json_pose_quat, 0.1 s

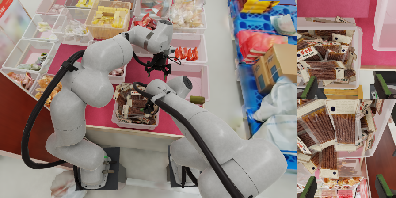R 283 -21 265, 11 61 -79, -99 17 0, 91. L 451 -112 277, -28 11 -95, -14 -99 -7, 91. Camera -158 -46 1181, 45 -1 -89, -3 -100 0
{"right": {"position": [0.283, -0.021, 0.265], "rotation": [0.249, -0.610, 0.723, 0.209], "gripper": 0.091}, "left": {"position": [0.451, -0.112, 0.277], "rotation": [0.047, -0.986, 0.065, 0.147], "gripper": 0.091}}

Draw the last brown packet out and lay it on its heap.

{"right": {"position": [0.285, -0.019, 0.265], "rotation": [0.249, -0.610, 0.722, 0.210]}, "left": {"rotation": [0.046, -0.986, 0.065, 0.146]}}
